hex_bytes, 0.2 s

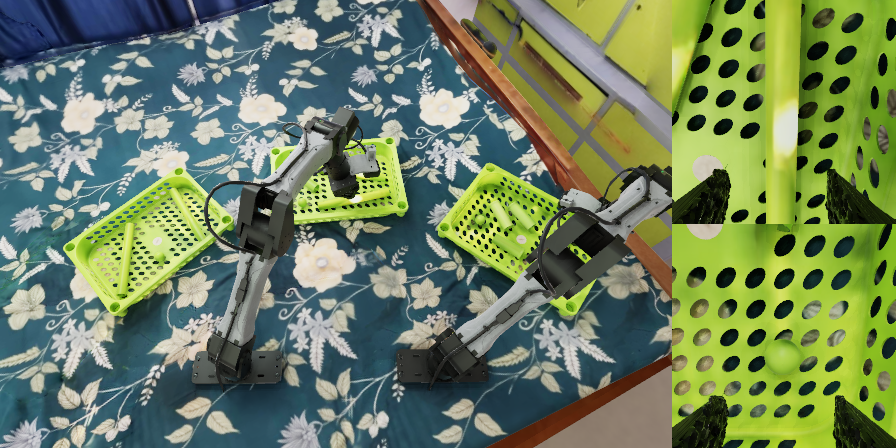R 558 859 437, -6 98 17, 63 -9 77, 52. L 12 891 597, 25 97 6, 21 0 -98, 50. Camera 966, -2 88 48, 100 2 0

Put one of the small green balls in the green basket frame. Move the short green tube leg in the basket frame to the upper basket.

7D980E9007FA7FC8016E377C7E48A67E282C7DC764
